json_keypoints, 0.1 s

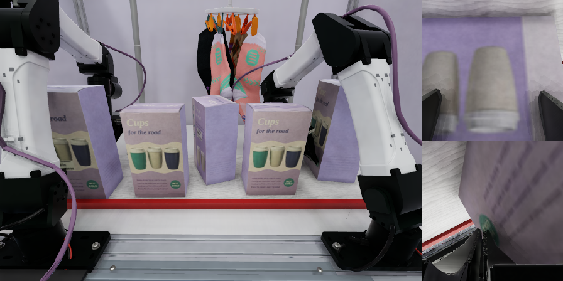R 250 -288 66, -32 -51 -80, 12 -86 50, 2. L 247 330 105, -26 -2 -96, 0 -100 2, 76. Camera -250 7 338, 92 1 -39, 1 -100 0
{"right": {"points": [287.8, -226.5, 162.0, 248.4, -278.2, 60.5, 250.9, -297.1, 71.5]}, "left": {"points": [278.8, 332.4, 220.9, 247.3, 282.3, 106.1, 247.1, 378.0, 104.2]}}

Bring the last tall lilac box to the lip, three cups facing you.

{"right": {"points": [274.7, -232.6, 162.9, 225.3, -296.3, 73.3, 233.8, -314.4, 84.4]}, "left": {"points": [280.8, 336.7, 212.5, 253.4, 287.5, 96.1, 253.2, 383.7, 95.2]}}
